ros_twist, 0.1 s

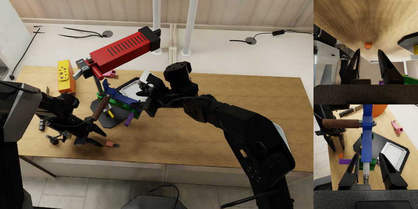R 413 88 200, 23 85 -47, 96 -28 -3, 37. L 316 214 66, -8 -61 -79, 99 -13 0, 34. Camera 40 -6 774, 53 4 -85, 7 -100 0

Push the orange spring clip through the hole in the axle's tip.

right_twist: {linear: {x: 0.000, y: 0.000, z: 0.000}, angular: {x: 0.00, y: 0.00, z: 0.00}}
right_gripper: {position: 0.038}
left_twist: {linear: {x: -0.001, y: -0.018, z: -0.029}, angular: {x: 0.00, y: 0.00, z: 0.00}}
left_gripper: {position: 0.034}
